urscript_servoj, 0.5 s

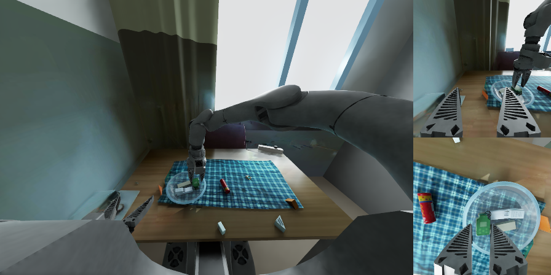R joints 12 -3 -119 -64 -6 38 55, 257 68 53, 7 4 -100, -19 98 3, 51. L joints 165 -6 -14 -148 -11 -8 -13, 58 291 165, 97 0 -24, 0 -100 0, 118. Base. Camera -243 25 586, 89 -3 -45, -3 -100 1
servoj([0.2159, -0.0454, -2.0838, -1.1213, -0.1080, 0.6672, 0.9539]) # right
rq_move(148) # right
servoj([2.8857, -0.1054, -0.2384, -2.5912, -0.1839, -0.1478, -0.2189]) # left
rq_move(3) # left
set_base([0.000, 0.000, 0.0000])

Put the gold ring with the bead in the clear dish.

servoj([0.3442, -0.3078, -2.1078, -1.4405, 0.1002, 0.3132, 1.0733]) # right
rq_move(144) # right
set_base([0.000, 0.000, -0.0001])
